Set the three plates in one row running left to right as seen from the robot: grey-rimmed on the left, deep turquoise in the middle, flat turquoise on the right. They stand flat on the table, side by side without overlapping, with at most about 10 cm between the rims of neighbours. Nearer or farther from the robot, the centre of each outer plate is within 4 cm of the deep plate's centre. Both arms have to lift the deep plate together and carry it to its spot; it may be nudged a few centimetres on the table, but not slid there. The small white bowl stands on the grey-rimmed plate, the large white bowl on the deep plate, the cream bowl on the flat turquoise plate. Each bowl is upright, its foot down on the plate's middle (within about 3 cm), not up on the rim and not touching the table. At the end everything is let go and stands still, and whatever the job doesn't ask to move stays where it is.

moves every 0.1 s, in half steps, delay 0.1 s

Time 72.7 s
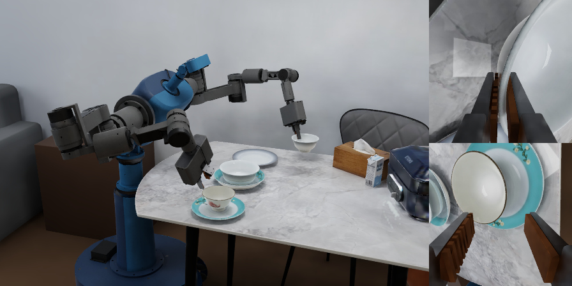C521 R492668602525587542455549425036 L589683751516589457531454417005 E500567

L350508487500556500497
L342506493498558501497
L351506500498554501497
L379504502498542501497
L425502504499524503497
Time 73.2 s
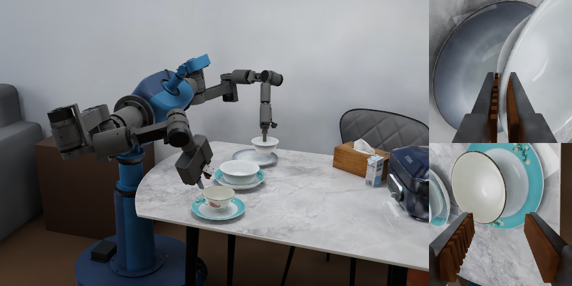C521 R492668602525587542455549425036 L550685749493588454487453412005 E500567

L471502502501508502497
L496500500
hold
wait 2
L500506500
L500510500
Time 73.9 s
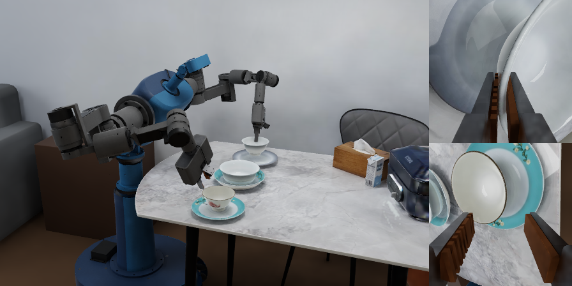C521 R492668602525587542455549425036 L547685750491589454484454413005 E500567

L502512499
L502510499
L500508500
L500508500
L500508500
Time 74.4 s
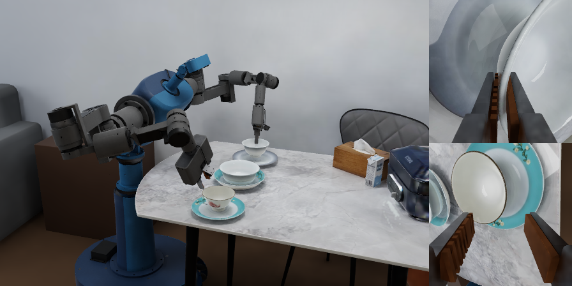C521 R492668602525587542455549425036 L547688749491589454484454413005 E500567

L500508500
L500506500
L500506500
L500504500
L500504500
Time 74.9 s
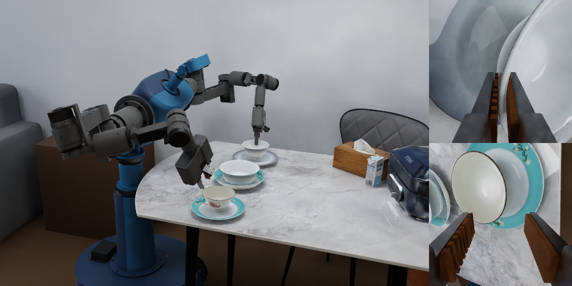C521 R492668602525587542455549425036 L547689749491589454484454413005 E500567

L500506500
L500506500
L500506500
L500506500
L500504500
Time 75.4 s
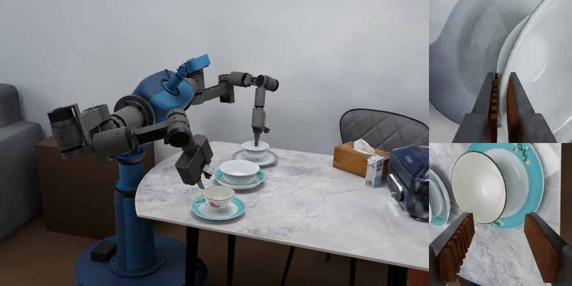C521 R492668602525587542455549425036 L547690749491589454484454413005 E500567

L500504500
L500506500
L500506500
hold
hold
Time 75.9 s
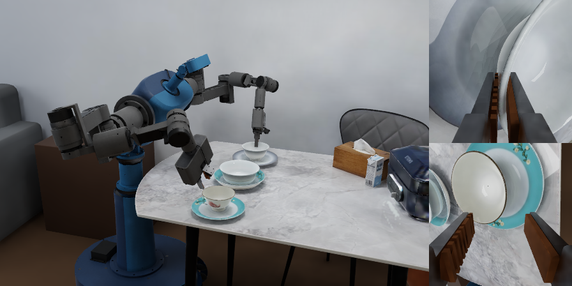C521 R492668602525587542455549425036 L547691749491588454485453413005 E500567

hold
hold
L500500500500500500533
L500500500500500500533
L500502500500500500516
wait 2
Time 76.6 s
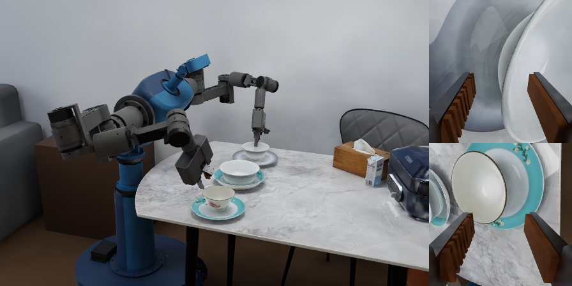C521 R492668602525587542455549425036 L547691749491588454485453413037 E500567

hold
L502480510
L503460520
L506434521
L505416519
L507414530
L508418540
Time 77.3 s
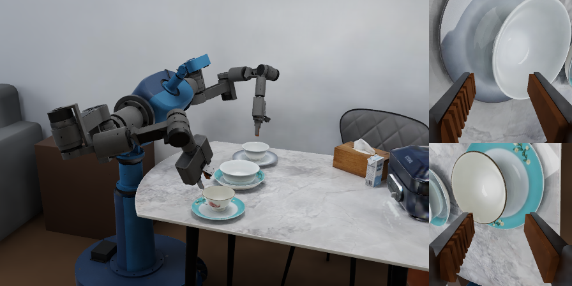C521 R492668602525587542455549425036 L548674755491589454484453413037 E500567

L509424541
L508428540
L505458524
L500488506
hold
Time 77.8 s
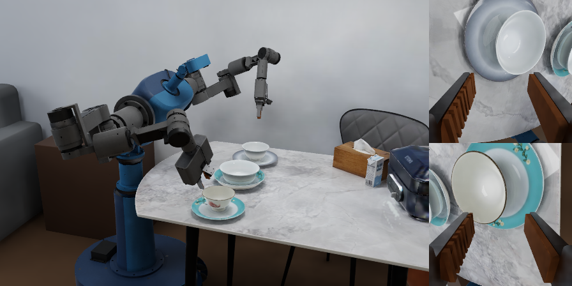C521 R492668602525587542455549425036 L550661763492588454485453413037 E500567

hold
hold
hold
hold
hold
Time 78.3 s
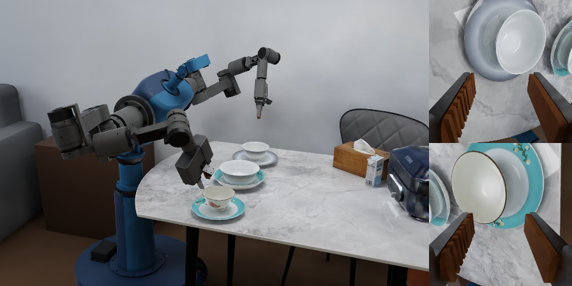C521 R492668602525587542455549425036 L550661763492588454485453413037 E500567

hold
hold
hold
hold
hold
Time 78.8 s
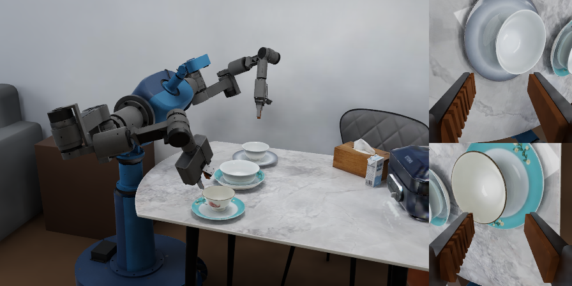C521 R492668602525587542455549425036 L550661763492588454485453413037 E500567

hold
hold
hold
hold
hold
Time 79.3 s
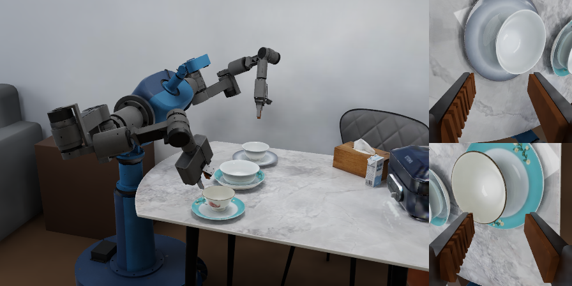C521 R492668602525587542455549425036 L550661763492588454485453413037 E500567

done
